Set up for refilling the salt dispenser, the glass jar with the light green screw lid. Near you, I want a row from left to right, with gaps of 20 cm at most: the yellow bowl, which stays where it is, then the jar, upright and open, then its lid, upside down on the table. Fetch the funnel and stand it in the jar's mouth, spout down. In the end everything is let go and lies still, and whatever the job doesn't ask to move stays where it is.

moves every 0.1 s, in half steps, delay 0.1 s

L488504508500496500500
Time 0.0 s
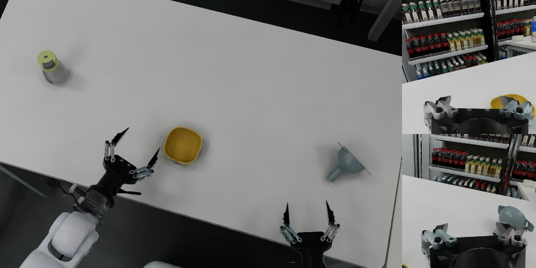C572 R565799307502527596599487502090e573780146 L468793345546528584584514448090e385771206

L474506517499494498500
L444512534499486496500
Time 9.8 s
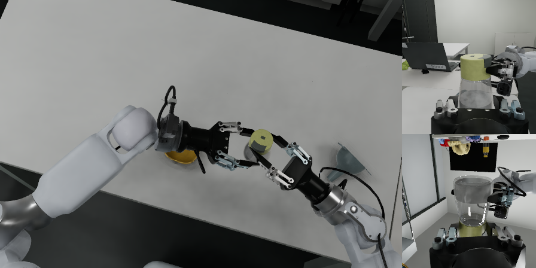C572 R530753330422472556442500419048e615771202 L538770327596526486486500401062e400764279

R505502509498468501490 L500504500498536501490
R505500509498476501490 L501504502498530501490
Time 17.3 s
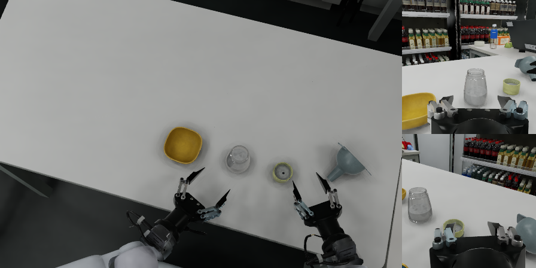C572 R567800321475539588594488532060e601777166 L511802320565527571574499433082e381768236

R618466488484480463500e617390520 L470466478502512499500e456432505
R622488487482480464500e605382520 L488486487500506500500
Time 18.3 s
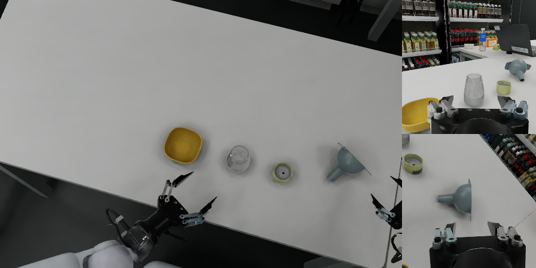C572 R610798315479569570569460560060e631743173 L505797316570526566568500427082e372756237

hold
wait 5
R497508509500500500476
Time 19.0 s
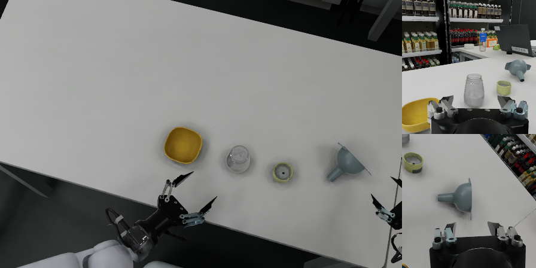C572 R610799315480569569569460560060e631744173 L505796316570526566568500427082e372756237

R493518519500500500476
R483534533498500501483
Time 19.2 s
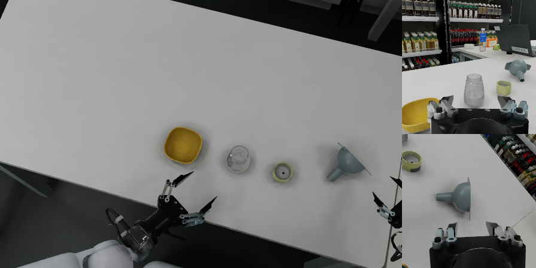C572 R610800316480569570569459560047e630745175 L505796316570526566568500427082e372756237

R482546543497502499495
R480544544
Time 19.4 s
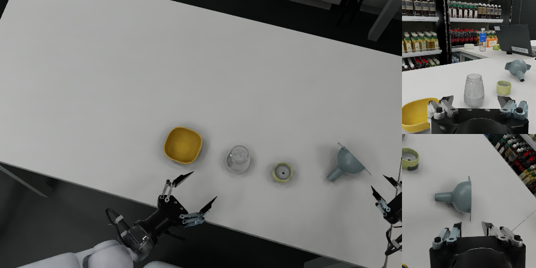C572 R609804320481570569569459560037e629750178 L505796316570526566568500427082e372756237

R483538539
R490528528
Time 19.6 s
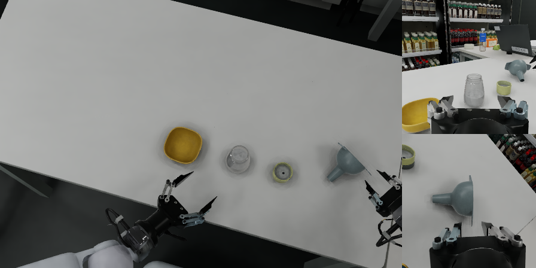C572 R607808324482570569569459559037e627754182 L505796316570526566568500427082e372756237

R491520519
R495510510
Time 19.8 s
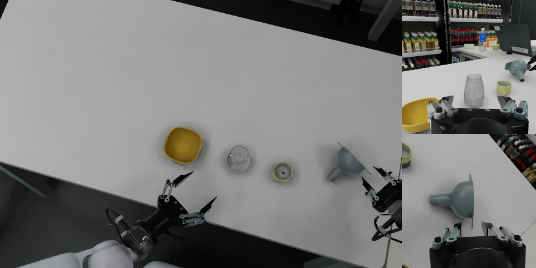C572 R607811327482570569570459559036e626757185 L505796316570526566568500427082e372756237

R493504504
R494500502
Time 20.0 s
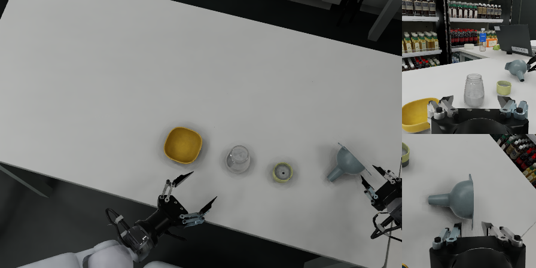C572 R607812328482570569570459559036e626758186 L505796316570526566568500427082e372756237

R494500500
R496500499
R496500499
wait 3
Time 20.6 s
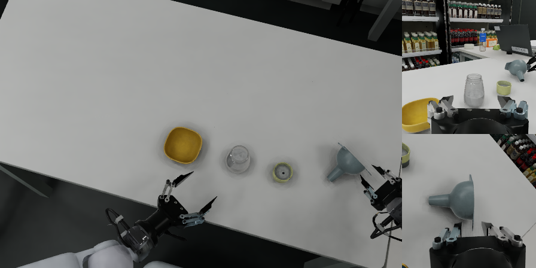C572 R606812328482570569570460559036e625758186 L505796316570526566568500427082e372756237

hold
R500500500498500501464
R500500500498500501464
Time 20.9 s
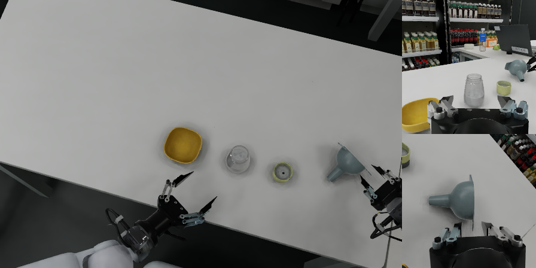C572 R606812328481570569569460560031e625758186 L505796316570526566568500427082e372756237

R501500502500500500476
R500502500500500500495
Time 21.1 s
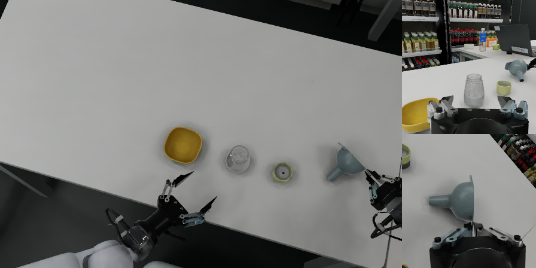C572 R606811328481570569569460560003e626758186 L505796316570526566568500427082e372756237

hold
hold
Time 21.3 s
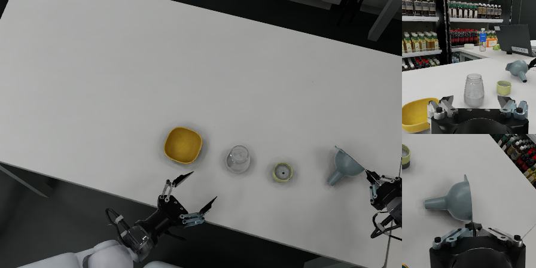C572 R606811328481570569569460560002e626758186 L505796316570526566568500427082e372756237

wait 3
R500490500
R500480500
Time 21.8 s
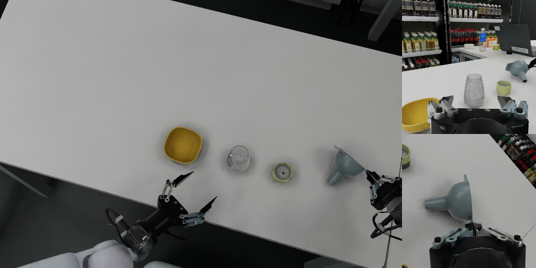C572 R606811328481570569570460560002e626758186 L505796316570526566568500427082e372756237

R488456502506496498499
R476434505513494494499
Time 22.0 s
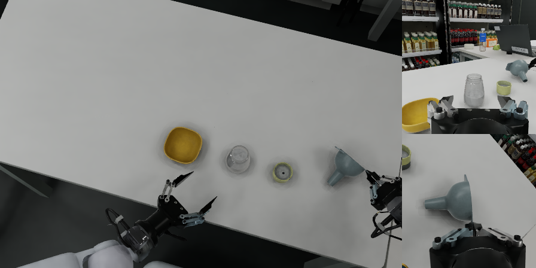C572 R606810328481570568569460560002e626757186 L505796316570526566568500427082e372756237

R450420509526488488499
R428416510535482485499
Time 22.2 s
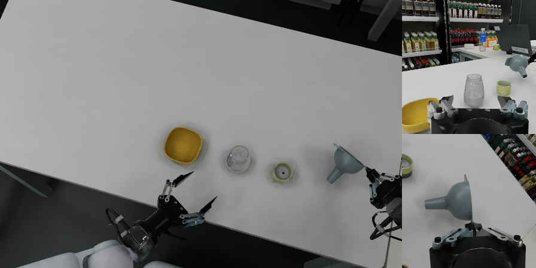C572 R603803329481567572566454559002e627756185 L505796316570526566568500427082e372756237

R406418506540478481499
R400418508544476480499
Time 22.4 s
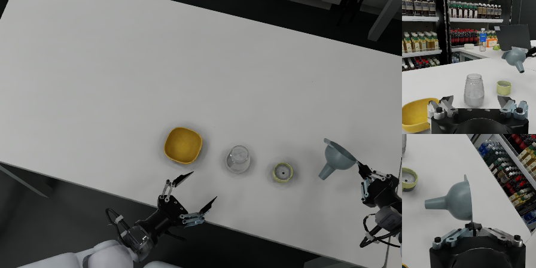C572 R595795330480557579559442556002e626755182 L505796316570526566568500427082e372756237

R392420509546474479499
R392422509546476479499
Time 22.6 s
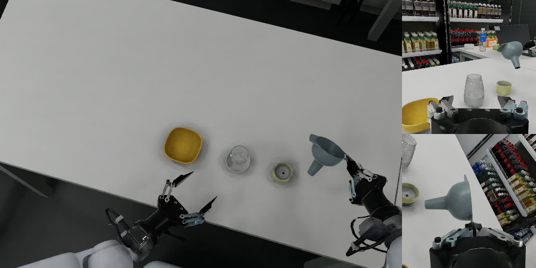C572 R585786331477545586549429550002e626756181 L505796316570526566568500427082e372756237

R387428506544476480499
R389432506544476480499
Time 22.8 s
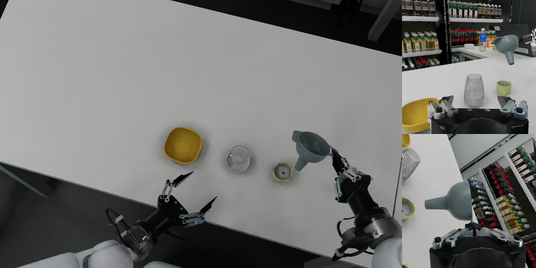C572 R574778333473532591539417541002e624758181 L505796316570526566568500427082e372756237

R383450509547476481499
R380466510547476481499
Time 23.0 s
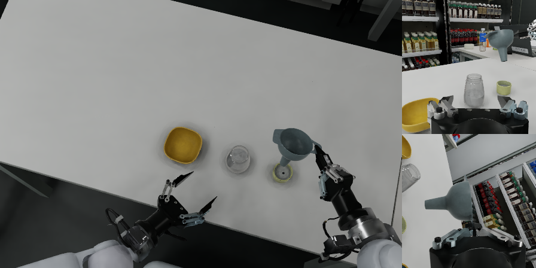C572 R563772334467519593529409529002e622762182 L505796316570526566568500427082e372756237

R388490510539478484499
R400498510535480485499
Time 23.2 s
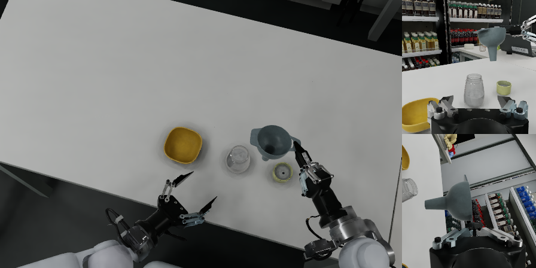C572 R550769334460506591520403515002e619767186 L505796316570526566568500427082e372756237

R430502509526486488499
R454502508517492493499
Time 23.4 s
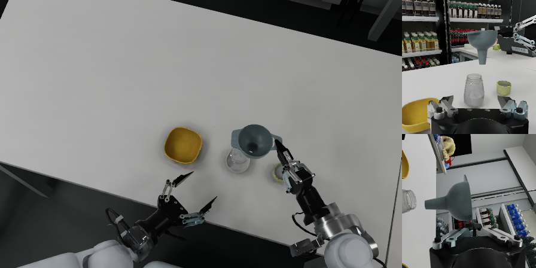C572 R541769335454498589514401505002e615771189 L505796316570526566568500427082e372756237

R481498506509496495499
R494498502
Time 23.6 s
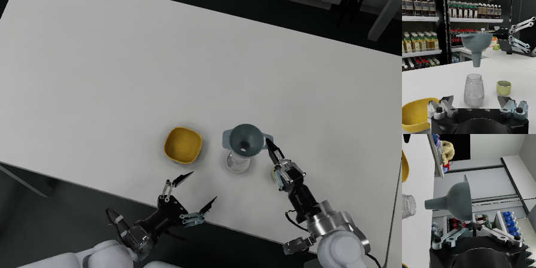C572 R537769336452494587512401500002e614773191 L505796316570526566568500427082e372756237

R503494501
R502496499
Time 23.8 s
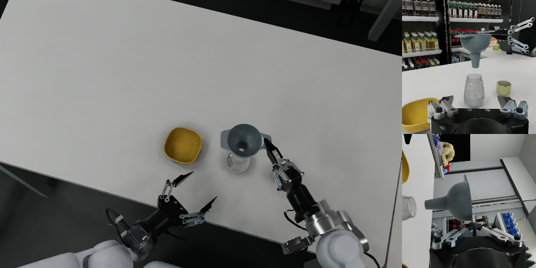C572 R537769336451494587512401500002e613773192 L505796316570526566568500427082e372756237

R502496499
R502496499
R502496499
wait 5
R499506503
R497512503
R495524504502500499499
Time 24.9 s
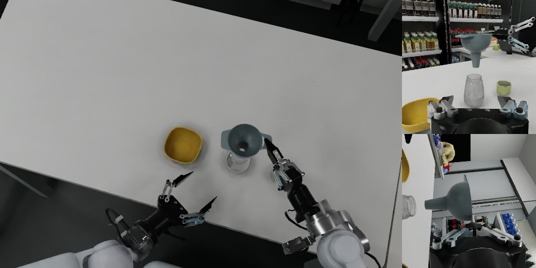C572 R537769336451494587511401499002e613773192 L505796316570526566568500427082e372756237

R490534503503500497499
R494546502
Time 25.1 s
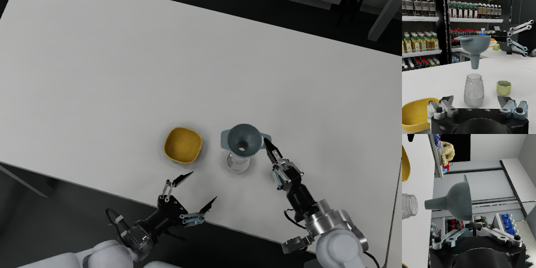C572 R536771337451493587510401498002e613774192 L505796316570526566568500427082e372756237

R497552499
R497560499
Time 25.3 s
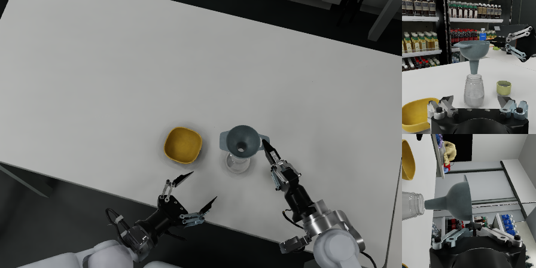C572 R536775337451493587509400497002e612775192 L505796316570526566568500427082e372756237

R497564499
R497550499
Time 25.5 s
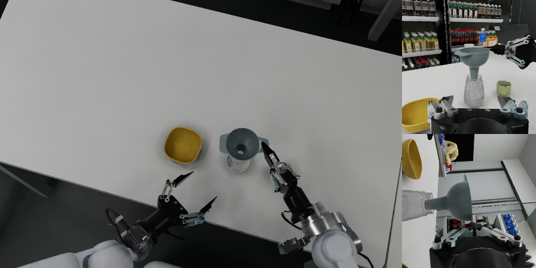C572 R536780337451493587509400497002e611776192 L505796316570526566568500427082e372756237

R497534499
R497516499
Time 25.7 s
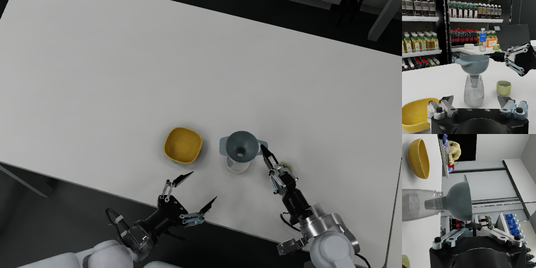C572 R536785337452493587509400497002e610776192 L505796316570526566568500427082e372756237

R497510499
R497506499
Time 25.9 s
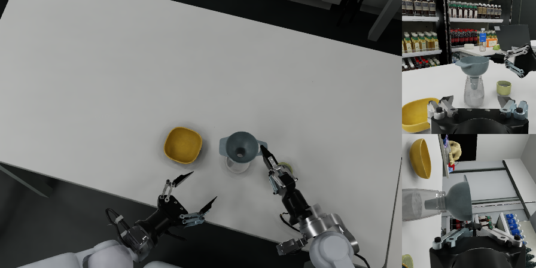C572 R536786337452493587509400497002e609777192 L505796316570526566568500427082e372756237

R496504499
R496504499
R497504499
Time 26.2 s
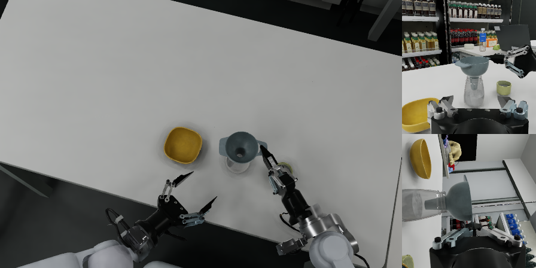C572 R536786337451493587509400498002e609777192 L505796316570526566568500427082e372756237

hold
hold
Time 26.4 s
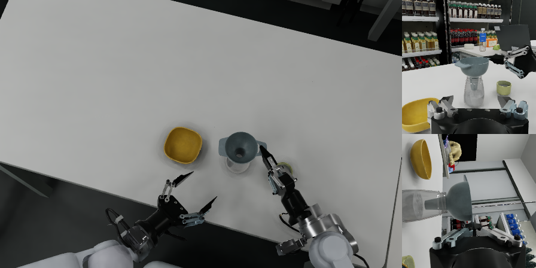C572 R536786337451493587509400498002e609777192 L505796316570526566568500427082e372756237

R500500500500500500524
R500500500500500500524
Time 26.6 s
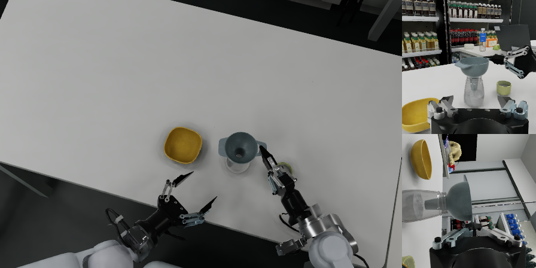C572 R536786337451493587509400498003e609777192 L505796316570526566568500427082e372756237

R500500500500500500519
R500500500500500500505
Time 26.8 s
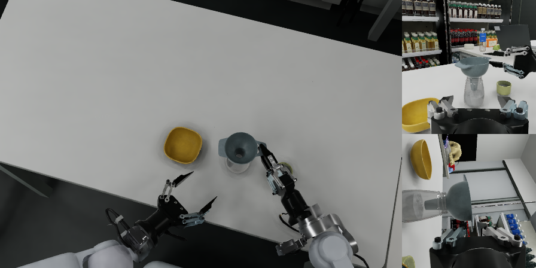C572 R536786337451493587509400498022e609777192 L505796316570526566568500427082e372756237

hold
hold
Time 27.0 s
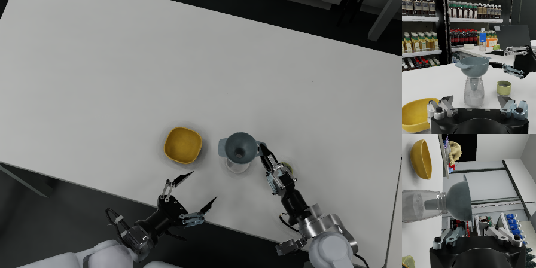C572 R536786337451493587509400498024e609777192 L505796316570526566568500427082e372756237

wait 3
R503502491
R509502482
R522500464
